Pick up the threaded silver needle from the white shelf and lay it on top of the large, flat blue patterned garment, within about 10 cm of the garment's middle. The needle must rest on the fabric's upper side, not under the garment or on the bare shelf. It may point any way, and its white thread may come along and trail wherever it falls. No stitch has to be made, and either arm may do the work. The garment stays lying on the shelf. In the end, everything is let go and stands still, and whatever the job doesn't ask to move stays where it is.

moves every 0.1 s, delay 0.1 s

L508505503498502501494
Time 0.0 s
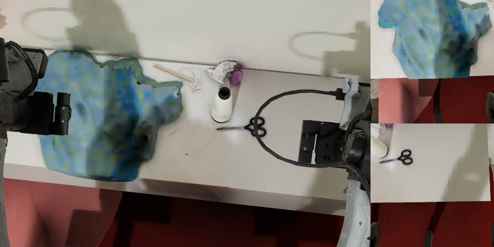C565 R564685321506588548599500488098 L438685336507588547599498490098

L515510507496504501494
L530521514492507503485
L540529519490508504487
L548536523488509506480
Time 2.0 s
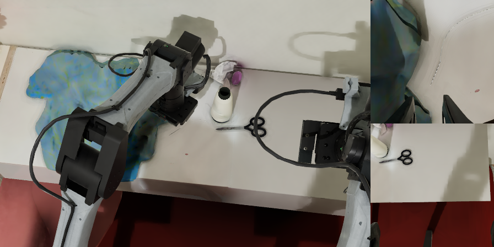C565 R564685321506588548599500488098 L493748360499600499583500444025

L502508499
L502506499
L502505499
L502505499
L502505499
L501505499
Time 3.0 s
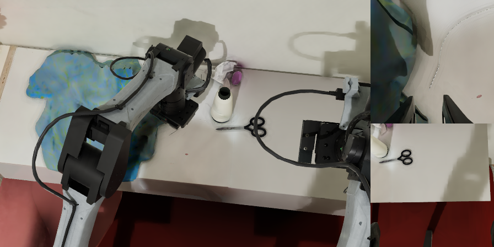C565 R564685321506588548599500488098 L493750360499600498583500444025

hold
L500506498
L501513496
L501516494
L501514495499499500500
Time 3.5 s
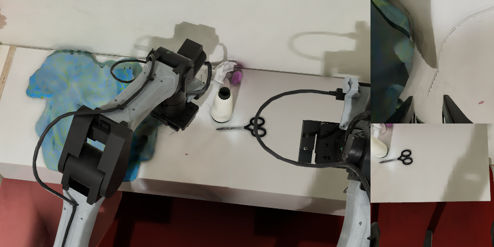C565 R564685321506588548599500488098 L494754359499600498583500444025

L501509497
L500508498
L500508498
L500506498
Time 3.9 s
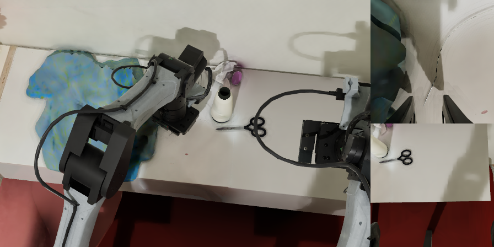C565 R564685321506588548599500488098 L494757359499600498583500444025

L500506498
L501505499
L501506499
L500507498
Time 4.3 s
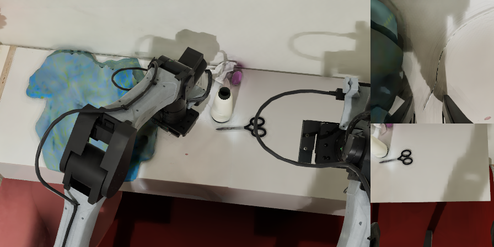C565 R564685321506588548599500488098 L494759358499600498583500444025

L500507498
L500508498
L500508498
L499508498
L499508497
L499508497
L499508497
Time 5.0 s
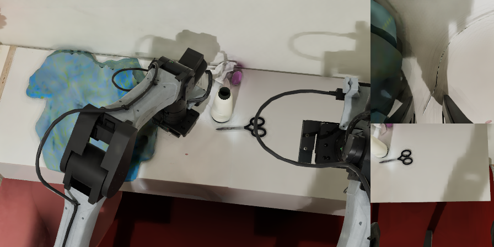C565 R564685321506588548599500488098 L494759359499600499583500445025

L499508497
L499508497
L499508497
L499508497
L499508497
L499508497
L499508497
L499508497
L499508497499500500495
L499508497499500500495
L499508496498500501490
L498508495498500501490
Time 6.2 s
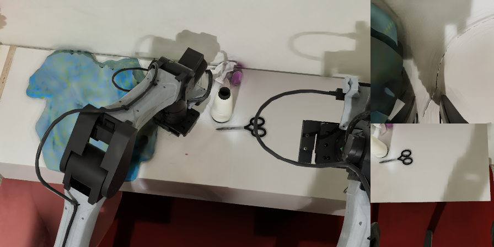C565 R564685321506588548599500488098 L494759359500600500583500445017

L498508495498500501491
L497508495498500501494
L497508495497500501495
L497508495497500501495
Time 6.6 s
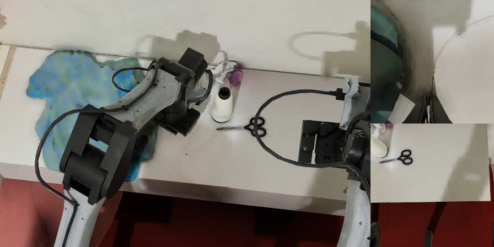C565 R564685321506588548599500488098 L495759359500600500583500445004

L497507495497500501500
L497507495497500501500
L497507495497500502500
L497507495497500502500
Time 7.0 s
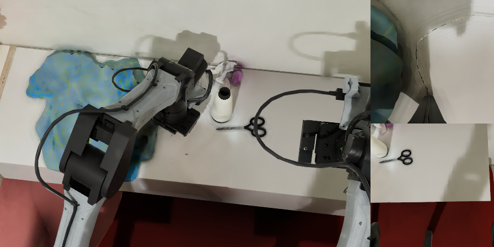C565 R564685321506588548599500488098 L495759359500600501583500445000

L497500495497500501500
L497494495497500501500
L496481497
L495467500
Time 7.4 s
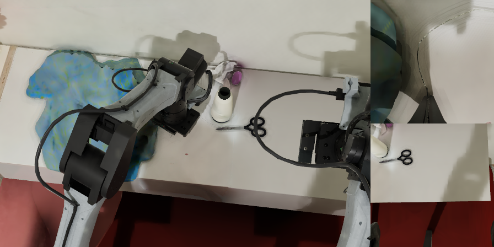C565 R564685321506588548599500488098 L494759358499600498583500445001

L493455507
L494444517507501496500
L491448519508501495500
L490451520509501495500
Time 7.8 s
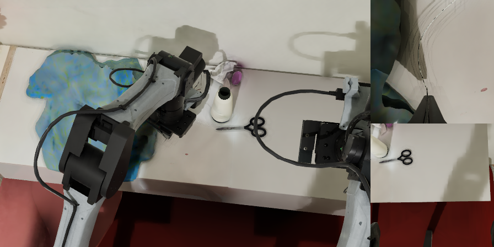C565 R564685321506588548599500488098 L490753355494599490584499445001

L495457518510501495500
L500460517510502494500
L503462515510502494500
L503463515510502494500
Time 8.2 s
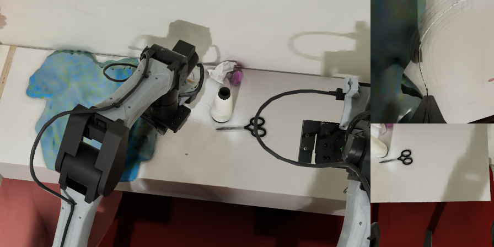C565 R564685321506588548599500488098 L488752356494599490584499445001

L502464514510501495500
L502464514510501495500
L502468512509501495500
L501479508506501497500
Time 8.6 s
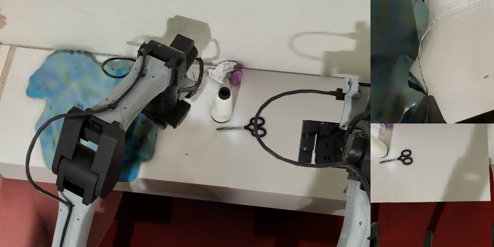C565 R564685321506588548599500488098 L488746358497600495583499445001

L500492503
hold
L500503499
L500503500
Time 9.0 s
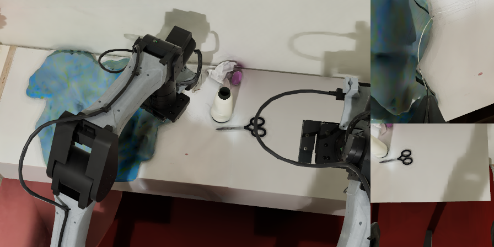C565 R564685321506588548599500488098 L489742359500600499583500444001

L500503500
L500503500
L500503500
L500503499
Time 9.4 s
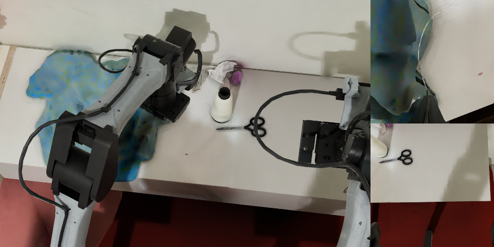C565 R564685321506588548599500488098 L489742359500600499583500444001

L500503499
L500503500
L500503499
L500502499
L500502500
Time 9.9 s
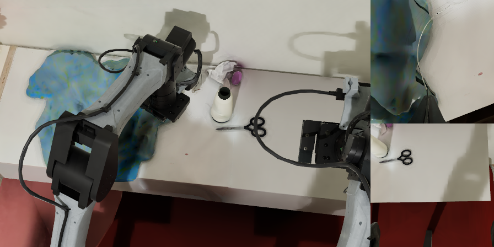C565 R564685321506588548599500488098 L489742359500600499583500444001

L500502500
L490502501
L481501503
L460500505
L443500505
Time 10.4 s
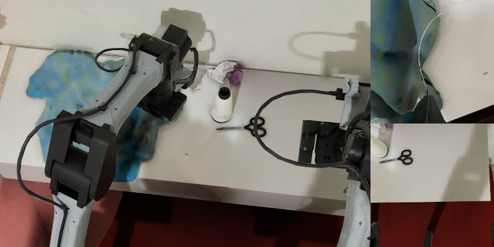C565 R564685321506588548599500488098 L485742361499600498583500445001

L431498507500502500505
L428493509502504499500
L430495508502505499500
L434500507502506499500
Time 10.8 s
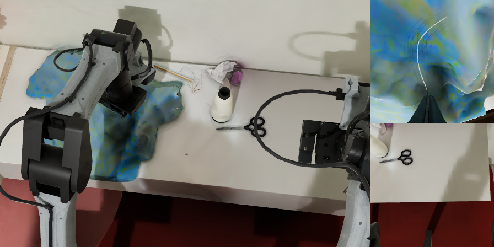C565 R564685321506588548599500488098 L462744364499600496586498448001

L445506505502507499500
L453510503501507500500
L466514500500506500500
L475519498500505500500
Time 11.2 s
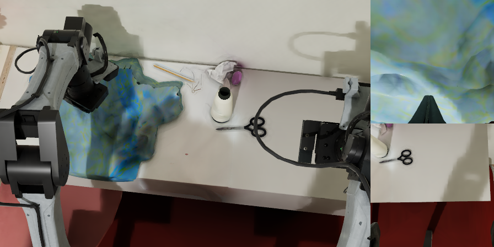C565 R564685321506588548599500488098 L443746368500600498585499447000

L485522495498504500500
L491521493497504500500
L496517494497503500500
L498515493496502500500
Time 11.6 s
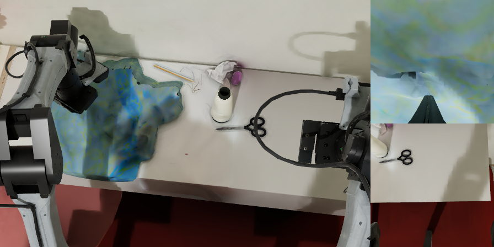C565 R564685321506588548599500488098 L438749369500600501583500444000

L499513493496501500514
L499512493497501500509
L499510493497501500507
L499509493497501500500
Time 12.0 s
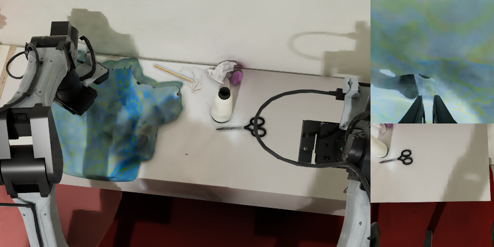C565 R564685321506588548599500488098 L438751369500600500583500444010

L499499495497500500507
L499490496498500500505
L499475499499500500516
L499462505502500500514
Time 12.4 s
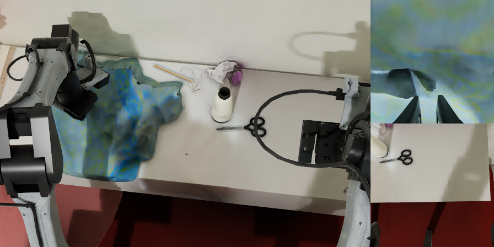C565 R564685321506588548599500488098 L438751366500600495582497443020

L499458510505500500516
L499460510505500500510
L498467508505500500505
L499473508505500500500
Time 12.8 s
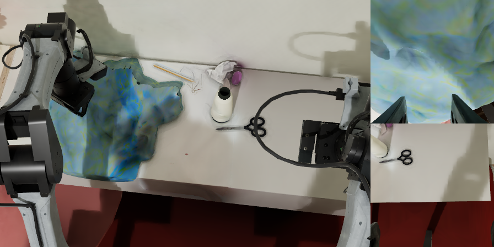C565 R564685321506588548599500488098 L438741366500600494582496443039

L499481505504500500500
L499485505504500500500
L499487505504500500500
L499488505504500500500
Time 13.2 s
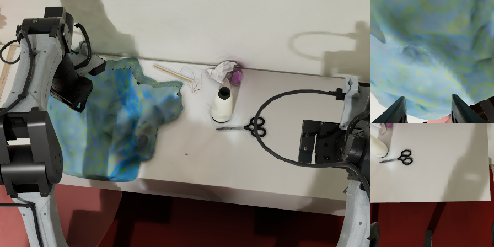C565 R564685321506588548599500488098 L437738367500600495582497443039

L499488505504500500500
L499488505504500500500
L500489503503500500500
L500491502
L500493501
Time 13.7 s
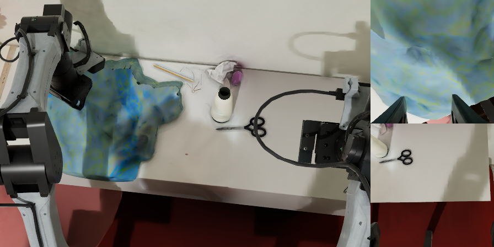C565 R564685321506588548599500488098 L437737368500600496582498443039

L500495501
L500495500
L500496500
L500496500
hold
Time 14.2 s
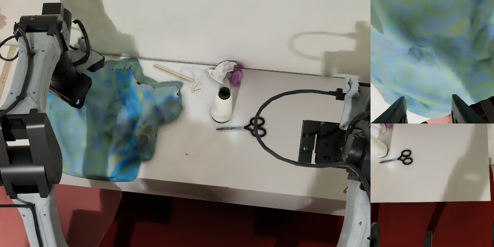C565 R564685321506588548599500488098 L437736368500600497582498443039

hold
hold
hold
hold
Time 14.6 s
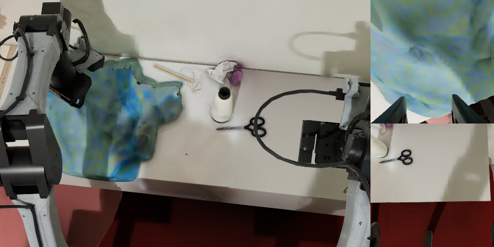C565 R564685321506588548599500488098 L437735368500600498582499443039

hold
hold
hold
hold
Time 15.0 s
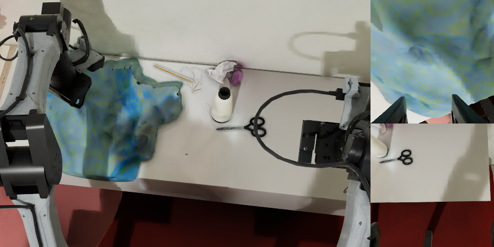C565 R564685321506588548599500488098 L437735368500600498582499443039

hold
hold
hold
hold
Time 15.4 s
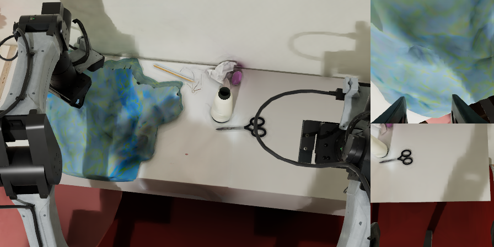C565 R564685321506588548599500488098 L437735368500600498582499443039

done
